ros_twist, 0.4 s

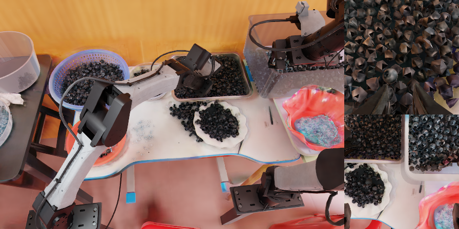R 272 -348 297, 45 1 -89, 0 -100 -1, 98. L 410 -186 54, 36 -53 -76, -82 -57 1, 24. Camera -110 5 708, 52 -6 -85, -11 -99 1

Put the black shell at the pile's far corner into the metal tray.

right_twist: {linear: {x: 0.000, y: 0.000, z: 0.000}, angular: {x: 0.00, y: 0.00, z: 0.00}}
right_gripper: {position: 0.098}
left_twist: {linear: {x: -0.075, y: 0.059, z: 0.107}, angular: {x: 0.04, y: 0.03, z: 0.02}}
left_gripper: {position: 0.024}
